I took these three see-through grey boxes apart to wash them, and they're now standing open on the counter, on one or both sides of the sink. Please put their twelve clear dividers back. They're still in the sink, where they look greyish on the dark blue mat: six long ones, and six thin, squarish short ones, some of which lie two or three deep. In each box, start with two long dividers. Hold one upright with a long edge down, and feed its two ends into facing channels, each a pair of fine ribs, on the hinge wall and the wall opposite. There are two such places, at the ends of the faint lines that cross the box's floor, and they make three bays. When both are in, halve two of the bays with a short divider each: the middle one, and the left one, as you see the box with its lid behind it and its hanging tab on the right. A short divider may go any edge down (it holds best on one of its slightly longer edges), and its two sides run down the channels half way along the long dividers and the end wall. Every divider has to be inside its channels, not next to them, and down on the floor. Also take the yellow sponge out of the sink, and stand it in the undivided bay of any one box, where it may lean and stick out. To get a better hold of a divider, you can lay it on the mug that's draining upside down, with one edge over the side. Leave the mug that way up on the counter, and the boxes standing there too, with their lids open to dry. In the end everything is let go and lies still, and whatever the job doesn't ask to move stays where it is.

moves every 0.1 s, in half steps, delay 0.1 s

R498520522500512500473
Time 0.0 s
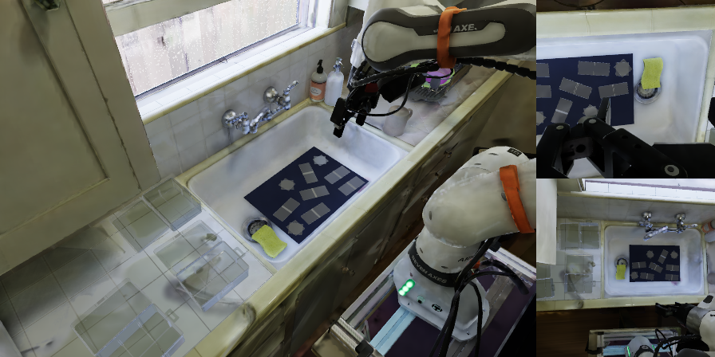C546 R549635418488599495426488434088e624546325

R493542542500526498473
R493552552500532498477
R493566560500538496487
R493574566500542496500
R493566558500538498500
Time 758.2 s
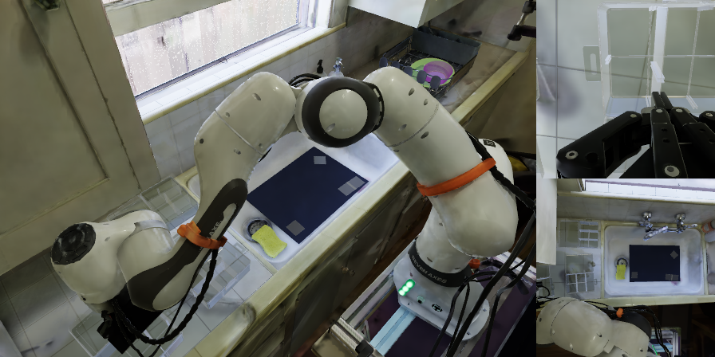C546 R425698325499600504438503421001e524583370

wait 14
R502502500500498500499
R502504500
hold
hold
hold
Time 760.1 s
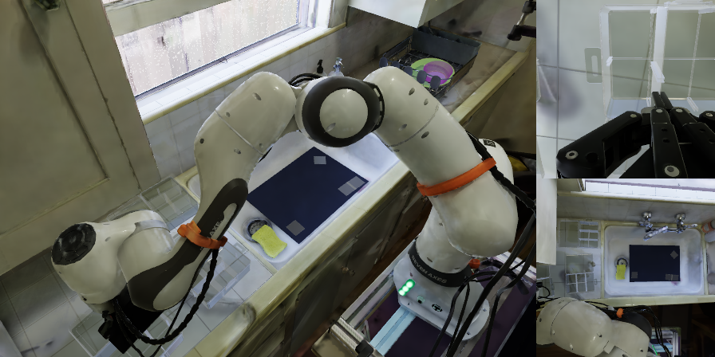C546 R426698325500600504439503421001e524583370

hold
hold
hold
R496500502
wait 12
R498502500
R498504500
R498504500
R498504500
R498504500
R498504500
R498504500
R498504500
R498504498
R498504498
R498504498
R498504498
R498504498
hold
hold
hold
hold
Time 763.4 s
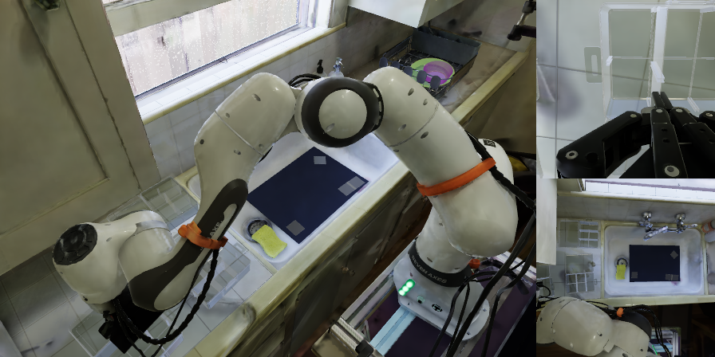C546 R426699325500600503439502421001e524583370

hold
hold
hold
hold
hold
R502502500
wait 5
R504502500
R504502500
R504502500
R504502500
R504502500
R504502500
R504502500
R504502500
R504502500
R504502500
R504502500
R504502500
R504500500
hold
hold
hold
hold
R496494502
R492492502
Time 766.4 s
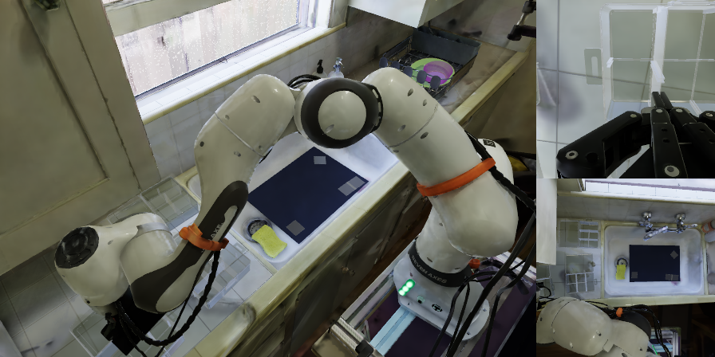C546 R427700325500600504439503421001e524584370

R492492502
R494492502
R494492502
R496492502
R496494502
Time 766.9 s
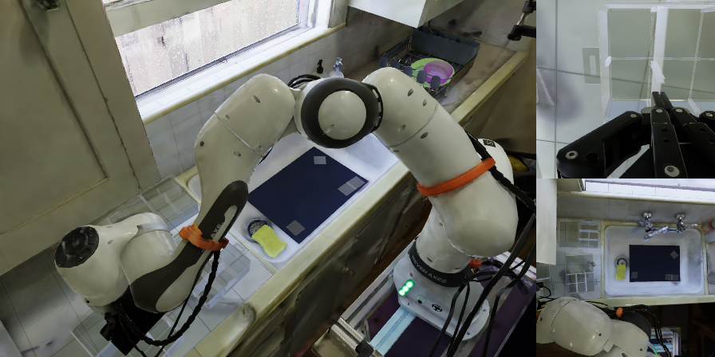C546 R426700325500600503439503421001e524584370

R498496502
hold
hold
hold
hold
hold
R500504500
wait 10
R500504502
R500506502
R498504500
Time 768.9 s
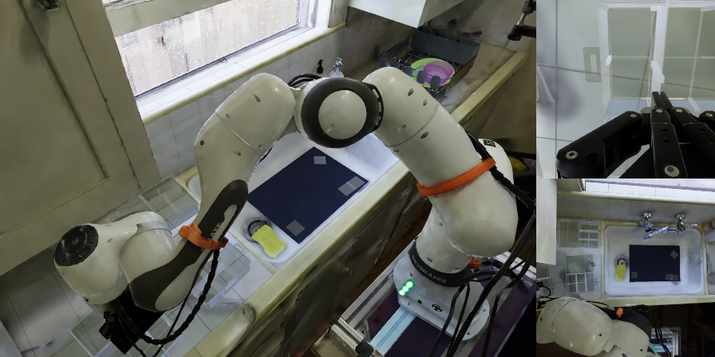C546 R426700325500600504439503421001e524584370

hold
hold
hold
hold
R498502500
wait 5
R498502498500496500499
R498504498
R498504498
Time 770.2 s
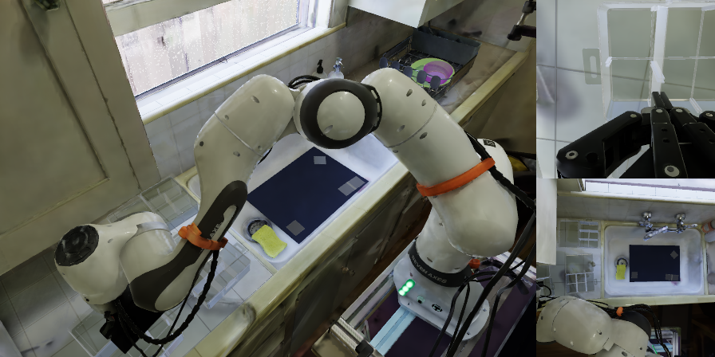C546 R426700326500600503439503421001e524584370

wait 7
R500502502
R500504502
R500504502
R500506502
R498504502
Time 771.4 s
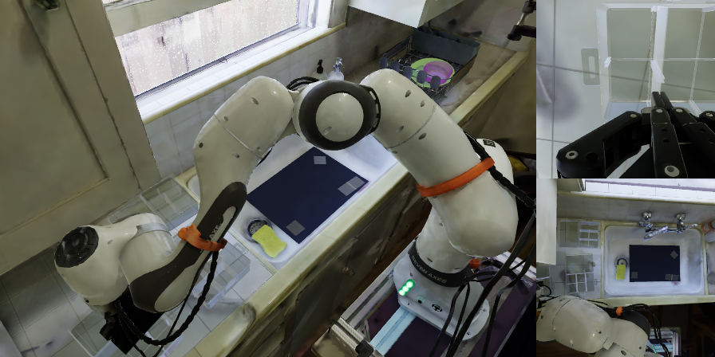C546 R425701325500600503440503420001e524585370

R498504502
hold
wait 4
R500504500502498504499
R500510500504498506499
R502514498504500510499
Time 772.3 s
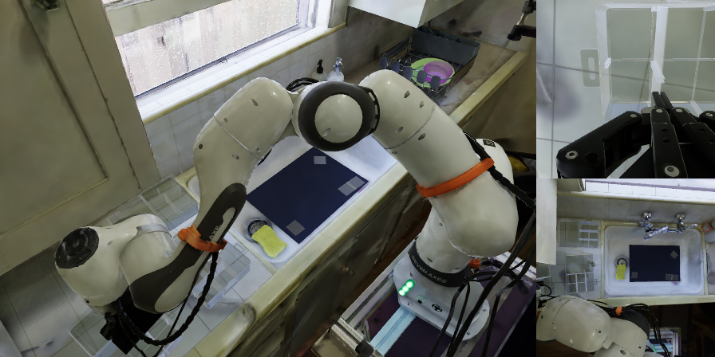C546 R425702326499600505441503420001e523585369

R506516496504500510499
R510516496504502508499
R512514498502504506499
R512510498502506504499
R512508498500506504499
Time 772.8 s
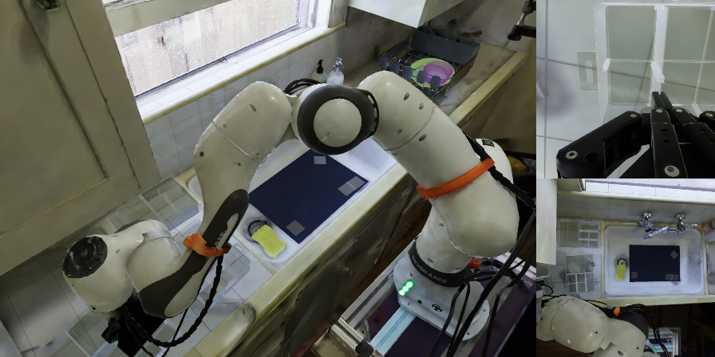C546 R424705326495600507442503418001e523586369

R512508498500506502499
R514510498500506502499
R512508496500506502499
R512508496500506502499
R514508496498506502499
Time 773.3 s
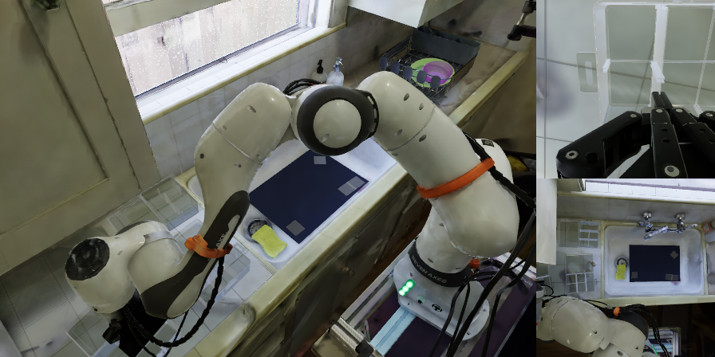C546 R424705326494600507442503418001e523586368

R514508496498506502499
R514508496498506502499
R514508498
R514508498
R514508498
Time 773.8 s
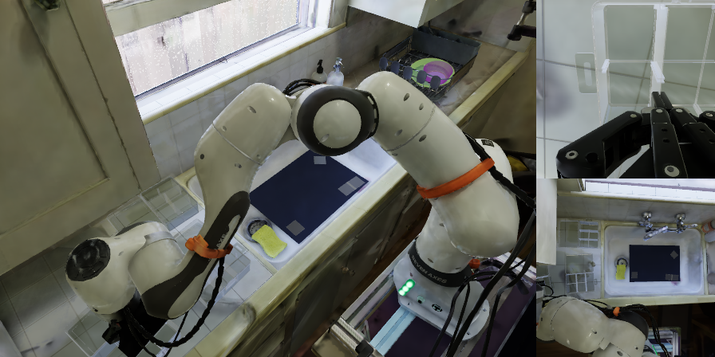C546 R424705326494600507441502419001e523586368

R514506498498504500517
R514506498498504500517
R514506498498504500515
R512502498
R506496500
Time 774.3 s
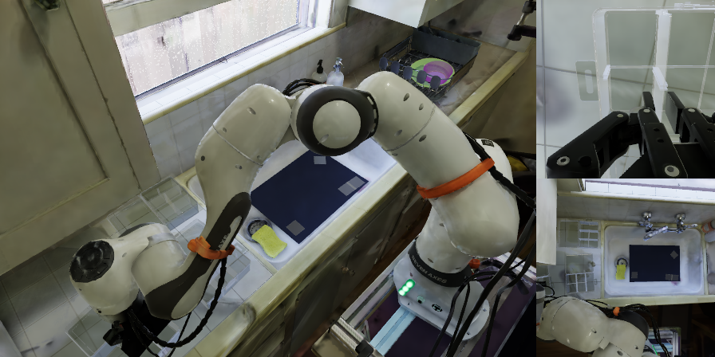C546 R425707326494600507441502420018e523586369

R502492502
R500490504
R500490504
R502490502
R504492500
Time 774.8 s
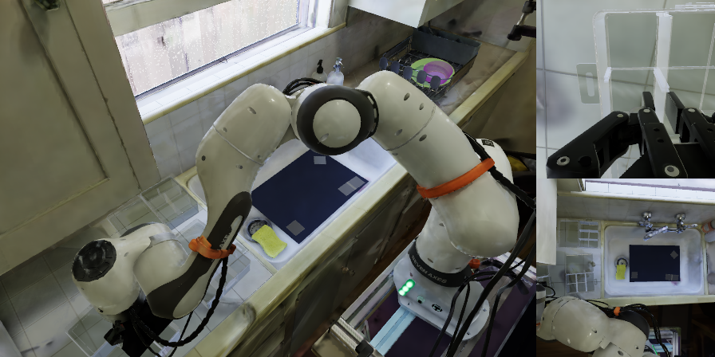C546 R425707326494600507440501420018e523585369

R504496498
R504474498
R502452500
R506436506
R514428514502502498500
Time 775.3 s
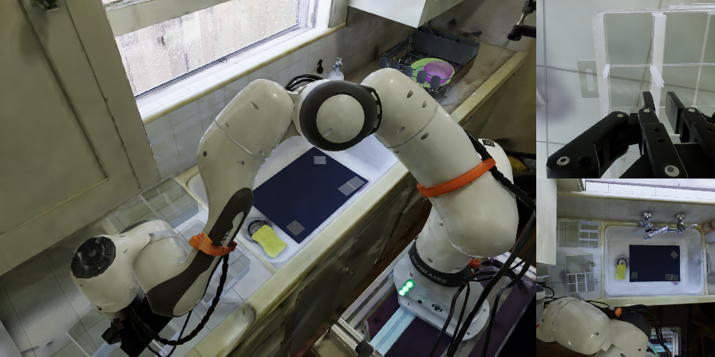C546 R424702325492599506440500420018e525582370

R537446537502510496540
R557466557500516494540
R567484566500518494539
R572496572498520494530
R570500570496522496520
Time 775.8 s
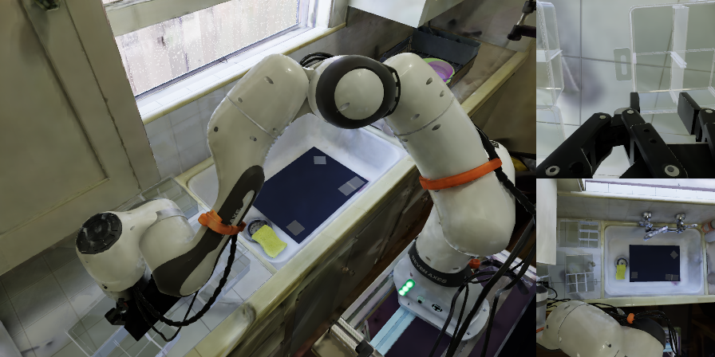C546 R431695335494599508434502425050e531574374

R572500570496524498510
R555498549496520500500
R555494549496518500500
R555494551496520500500
R561494559498522500500
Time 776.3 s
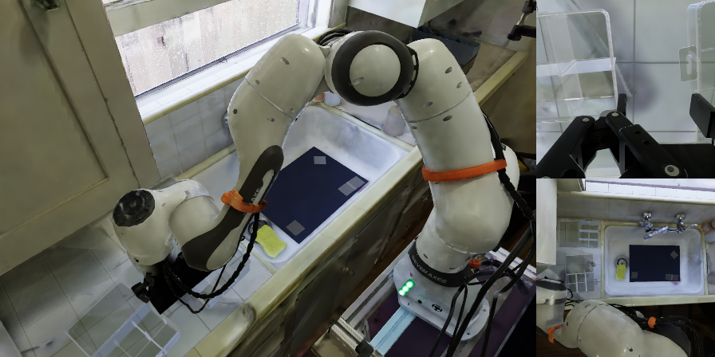C546 R441697346496600508426502432061e537568379

R547492549498518500500
R549492553498518502500
R549492557498520502500
R555494565498522502500
R543492553498518502500
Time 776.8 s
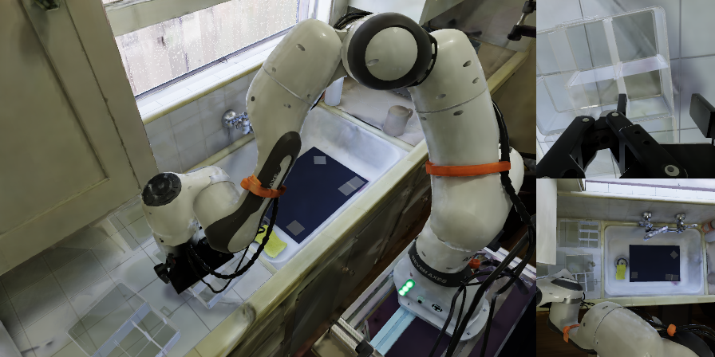C546 R453698358497600508418502442061e544562382

R543492555498518502500
R543492555498520502500
R549492563498522502500
R537490551498518502500
R539490555498518502500
